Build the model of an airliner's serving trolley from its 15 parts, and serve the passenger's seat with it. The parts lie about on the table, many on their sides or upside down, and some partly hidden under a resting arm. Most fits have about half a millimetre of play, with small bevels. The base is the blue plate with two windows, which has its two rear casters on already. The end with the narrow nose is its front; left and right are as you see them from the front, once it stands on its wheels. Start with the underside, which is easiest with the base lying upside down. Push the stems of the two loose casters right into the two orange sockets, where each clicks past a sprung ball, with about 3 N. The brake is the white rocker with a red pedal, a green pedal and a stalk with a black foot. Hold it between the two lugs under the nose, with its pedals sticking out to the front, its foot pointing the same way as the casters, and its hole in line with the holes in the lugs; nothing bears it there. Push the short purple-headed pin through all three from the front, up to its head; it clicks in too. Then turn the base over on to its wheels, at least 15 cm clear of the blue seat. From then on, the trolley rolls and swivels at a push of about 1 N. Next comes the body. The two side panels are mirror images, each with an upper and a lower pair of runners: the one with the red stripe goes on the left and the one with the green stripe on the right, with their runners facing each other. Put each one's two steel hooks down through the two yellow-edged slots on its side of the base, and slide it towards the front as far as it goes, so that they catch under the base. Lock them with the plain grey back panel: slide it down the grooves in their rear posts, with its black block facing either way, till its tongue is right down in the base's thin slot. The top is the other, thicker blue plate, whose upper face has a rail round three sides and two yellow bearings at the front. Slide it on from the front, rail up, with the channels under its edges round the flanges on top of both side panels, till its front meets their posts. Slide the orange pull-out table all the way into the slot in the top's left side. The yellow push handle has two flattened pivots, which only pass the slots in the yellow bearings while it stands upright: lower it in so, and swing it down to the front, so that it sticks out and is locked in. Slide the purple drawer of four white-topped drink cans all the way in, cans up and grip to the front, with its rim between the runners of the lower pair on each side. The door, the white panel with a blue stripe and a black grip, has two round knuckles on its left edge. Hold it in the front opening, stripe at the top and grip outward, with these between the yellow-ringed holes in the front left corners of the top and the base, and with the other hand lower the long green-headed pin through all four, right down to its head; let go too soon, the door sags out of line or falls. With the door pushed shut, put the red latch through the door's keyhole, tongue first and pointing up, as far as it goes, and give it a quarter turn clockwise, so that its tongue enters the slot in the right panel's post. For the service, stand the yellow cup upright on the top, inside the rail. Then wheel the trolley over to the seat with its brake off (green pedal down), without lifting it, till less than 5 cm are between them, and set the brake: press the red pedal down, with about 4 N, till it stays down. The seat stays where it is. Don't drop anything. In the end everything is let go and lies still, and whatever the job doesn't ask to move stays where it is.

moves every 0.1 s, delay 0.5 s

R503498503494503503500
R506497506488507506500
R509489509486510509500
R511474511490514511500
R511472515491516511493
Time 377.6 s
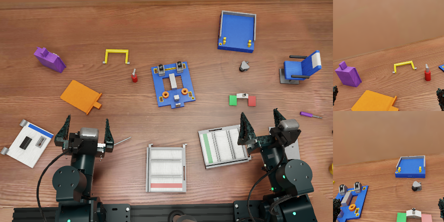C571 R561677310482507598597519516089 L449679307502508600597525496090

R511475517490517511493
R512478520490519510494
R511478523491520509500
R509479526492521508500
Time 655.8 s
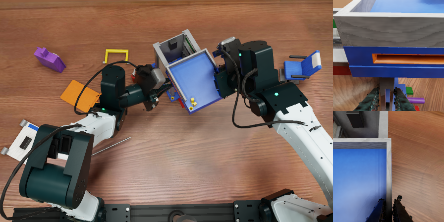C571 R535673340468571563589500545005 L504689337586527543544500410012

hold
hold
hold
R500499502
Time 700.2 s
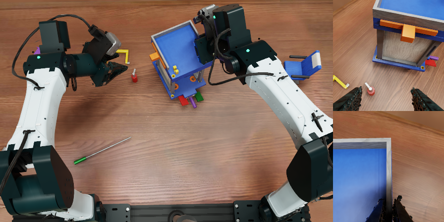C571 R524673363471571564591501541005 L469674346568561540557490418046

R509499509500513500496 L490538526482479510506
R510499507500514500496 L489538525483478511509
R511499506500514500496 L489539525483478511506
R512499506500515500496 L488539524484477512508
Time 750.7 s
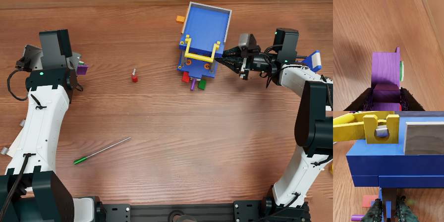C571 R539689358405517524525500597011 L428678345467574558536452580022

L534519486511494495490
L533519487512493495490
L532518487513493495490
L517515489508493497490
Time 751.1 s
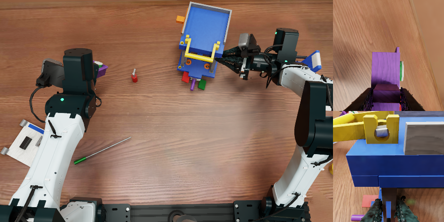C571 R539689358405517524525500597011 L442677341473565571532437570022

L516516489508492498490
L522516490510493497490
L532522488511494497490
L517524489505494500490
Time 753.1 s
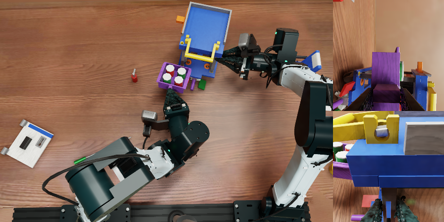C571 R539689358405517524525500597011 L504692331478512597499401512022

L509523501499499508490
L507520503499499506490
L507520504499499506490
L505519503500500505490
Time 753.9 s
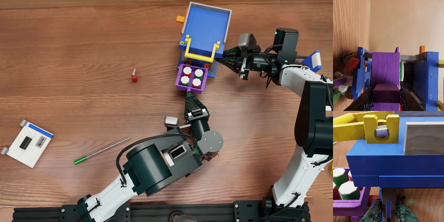C571 R539689358405517524525500597011 L517700333473500596496400499022

L500515506498500505490
L499514506498500505490
L497514505498500505490
L497514502497501505490
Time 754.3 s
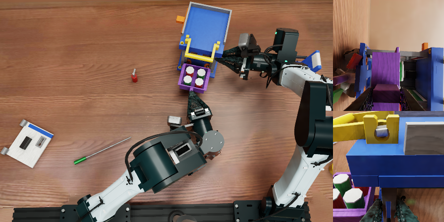C571 R539689358405517524525500597011 L519702334473498596497400497022

L497514501497501505490
L498513501498501504490
L498512501498501503490
L498511500498501503490
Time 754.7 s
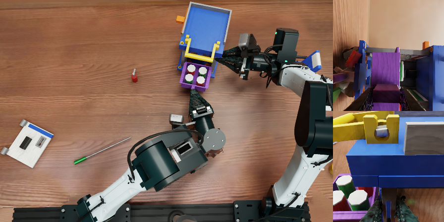C571 R539689358405517524525500597011 L520702336473498596496400497022

L498507500
L499505499
L498504499
L498503499
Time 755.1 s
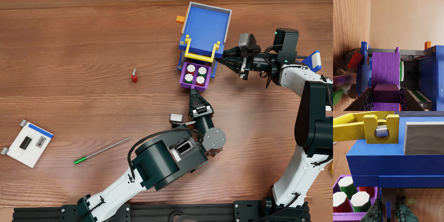C571 R539689358405517524525500597011 L520703336472499596498400498022

L498503499
L498502499
L498502499
L498501499
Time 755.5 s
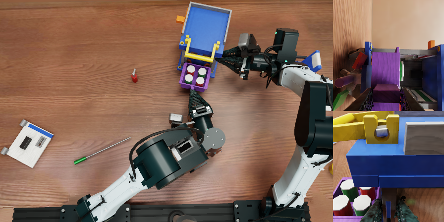C571 R539689358405517524525500597011 L520705336473499596499400499022

hold
hold
hold
hold
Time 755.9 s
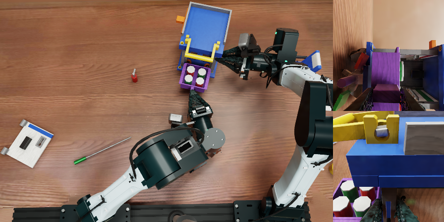C571 R539689358405517524525500597011 L519705336473499596500400499022

L501499504
L502498507
L503498509
L505496510
L508495511
L509495511502500498490
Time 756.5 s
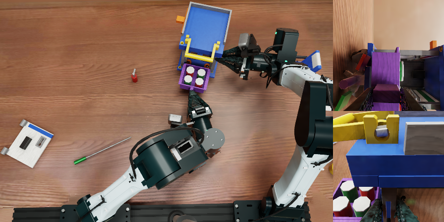C571 R539689358405517524525500597011 L519706336473499596500400500022

L509495511502500498490
L507495508
L506494506
L506495506
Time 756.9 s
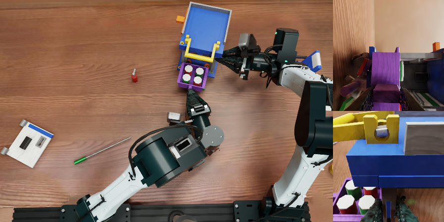C571 R539689358405517524525500597011 L518706338473500596502400501022

L506494506
L506494505
L506494505
L505495504
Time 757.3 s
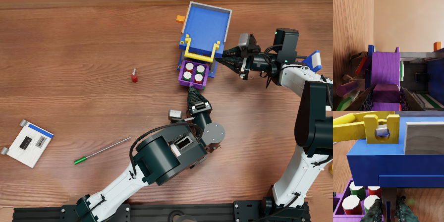C571 R539689358405517524525500597011 L519706340472500596501400500022

L505495503
L504496503
L503497502
L503497502
L502498501
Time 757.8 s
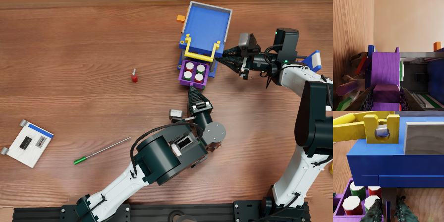C571 R539689358405518525525500597011 L519706340471500596502400500022

R499500498 L502498501
R499500498 L502498501
R499500498 L502498501
R499500498 L502498501
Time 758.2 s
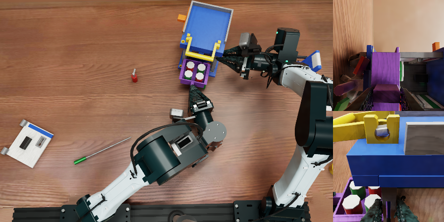C571 R539689359405518525526499597011 L520706341471499596502400500022

R499499498 L502498501
R499499498 L502498501
L502498501
L502498500
R498499499 L501498500
R498499499 L501498500
R499499499 L501498500
R499499498 L502498500501502499490
R499499499 L502498500501502498490
L502498500501503499490
R499499499 L503499500500504499490
L503499500500503499490
R499499499 L502500500
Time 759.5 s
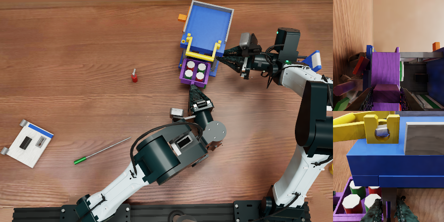C571 R540689359405518526526499597011 L520706341472499596501400500022

R498499499 L502500500
R498499499
R499499499
R498500498
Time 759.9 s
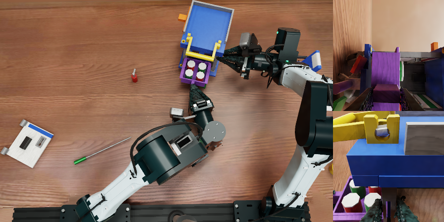C571 R540689359405518526526498597011 L520705341473499596500400499022

R499499499 L502500499
R499499498
R499499499 L502500499
R499499499
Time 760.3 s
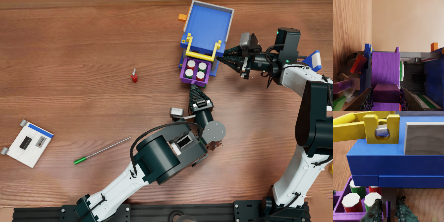C571 R540689359405518526526498597011 L520705341473499596499400498022

R499499499
hold
hold
hold
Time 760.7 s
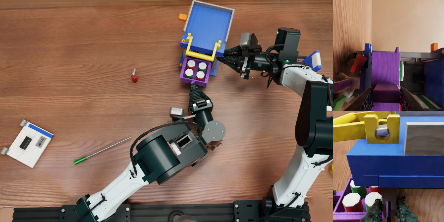C571 R540689359405518526526499597011 L520705342473499596498400498022

hold
L502500502500502501490
L503500504500503501490
L504501505500503501490
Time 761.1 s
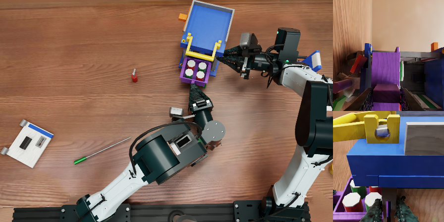C571 R540689359405518526526499597011 L520705342474499597499400499022

L503501504500503501490
L503500504
L502501504
L502501503
L501500503
L501501503
L500501503
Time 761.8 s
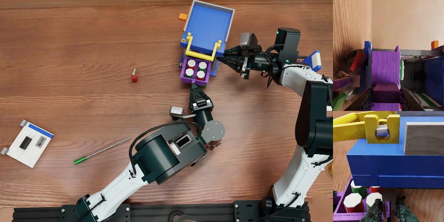C571 R540689359405518526526499597011 L521705342475499597499400499022

L500501503
L499501503
L499501503
L498501502
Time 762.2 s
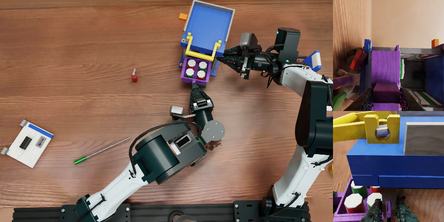C571 R540689359405518526526499597011 L521705342477499597499400499022

L498501502
L497501502
L497501502
L497501502
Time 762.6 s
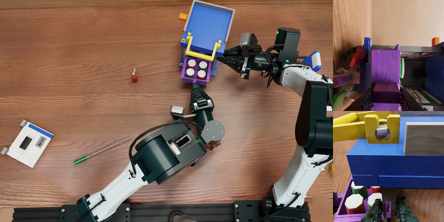C571 R540689359405518526526499597011 L522705342478499598499400499022

L496501502
L496501502500499501490
L496501502500500501490
L495501502500502501490
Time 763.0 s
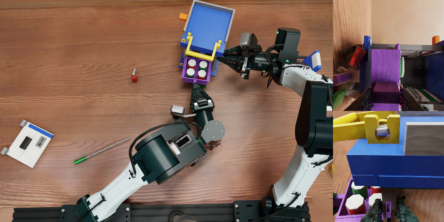C571 R540689359405518526526499597011 L522705342479499598499400499022

L494501502500503501490
L494501503500503501490
L495501503500502500490
L494501503500502500490
L494501503501502500490
L493502503501503500490
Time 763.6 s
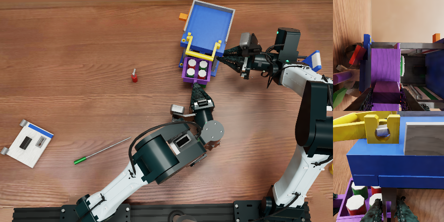C571 R540689359405518526526499597011 L523705342481499598500400499022

L493502504
L494501504
L494501503
L493501502
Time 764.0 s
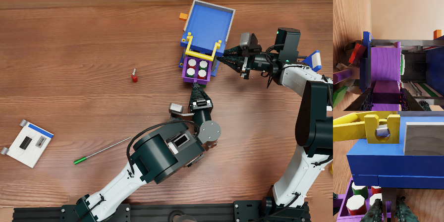C571 R540689359405518526526499597011 L523705343486499599500400499022

L493501502
L492501502
L492501502
L492501502
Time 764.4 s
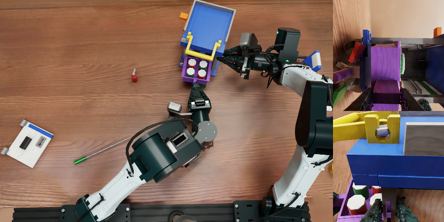C571 R540689359405518526526499597012 L523705343490498600500400498022

L492501502
L492501502
L492501501
L491501501
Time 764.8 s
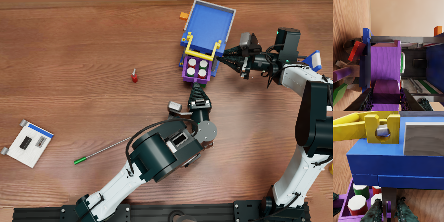C571 R540689359405518526526499597012 L523705343491498600500400498022

L491501501
L491501501500497500490
L491501501500497500490
L491501501500497500490
L491501501500496500490
L491501501500496500490
L491501501500496500490
L491501501500496500490
L491501501500497500490
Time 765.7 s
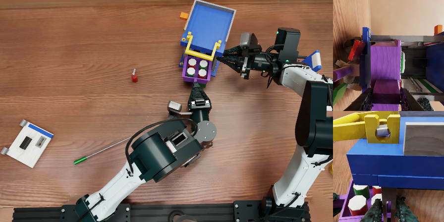C571 R540689359405518526526499597012 L523705343492498600500400498022

L491501502500498500490
L491501502500499500490
L491501502500500499490
L491501502500500499490
L492501502500500499490
L492501502500500499490
L492501502500500499490
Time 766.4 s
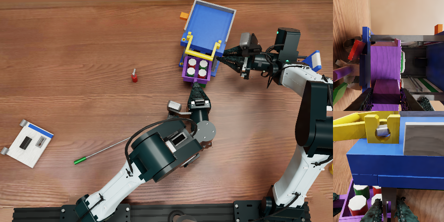C571 R540689359405518526526499597012 L523705343494499600500400499022

L492501502501501499490
L492501502501501499490
L493501502500501499490
L493501503500501499490
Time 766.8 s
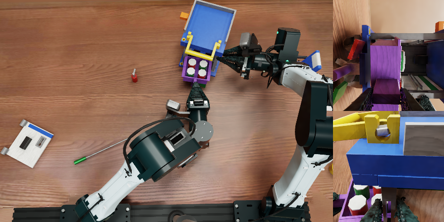C571 R540689359405518526526499597012 L523705343498499600501400499022

L493501503
L493501503500501499490
L493501502500501499490
L493501502
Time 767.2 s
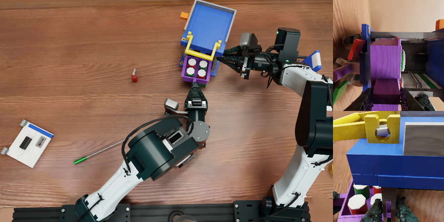C571 R540689359405518526526499597012 L522705343502498600501400498022

L493501502
L492501502501498498490
L491501501501497498490
L491501501501496498490
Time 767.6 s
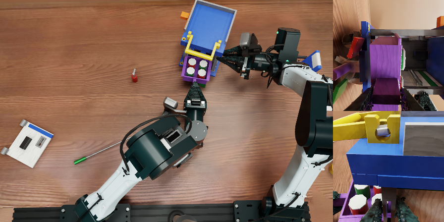C571 R540689359405518526526499597012 L523705343506499600501400499022

L490501501501496498490
L490501501501495498490
L490501501501495498490
L490501501501495498490
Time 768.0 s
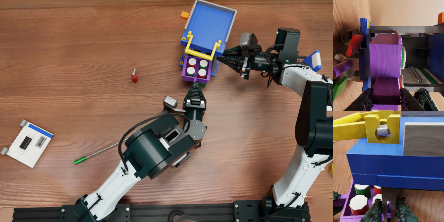C571 R540689359405518526526499597012 L523705344510499600501400499022

L490501501501495498490
L490501501501495498490
L491501501501495498490
L491501501501495499490
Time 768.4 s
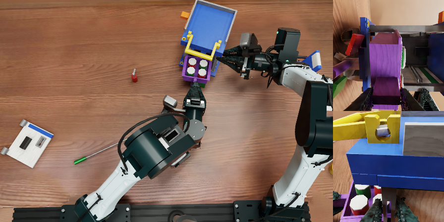C571 R540689359405518526526499597012 L523705344511499599501400499022

L491502501501495499490
L491502501501496500490
L492502501501496500490
L493502501501496500490
L494502501501497500490
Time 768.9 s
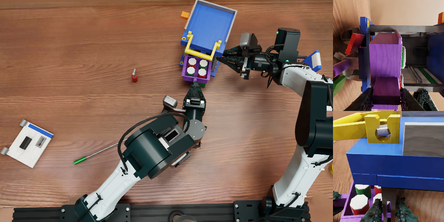C571 R540689358405518525526499597012 L523705344510499599500400499022

L493502501501497500490
L494502501501497500490
L494502501
L494502501
L495502501
L495502501
